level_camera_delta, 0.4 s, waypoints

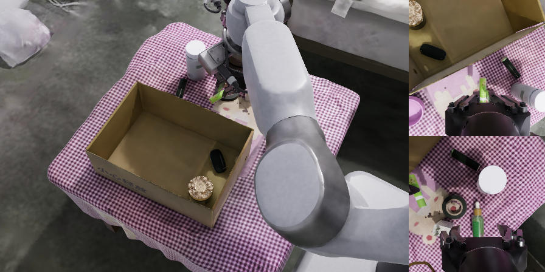R 72 796 719, 0 100 0, -31 0 95, 75. L 40 781 581, -15 97 20, -58 -25 77, 14. Camera 869, 0 86 51, 100 0 0

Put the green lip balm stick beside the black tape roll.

R501501499500500500502 L500543498500503500486
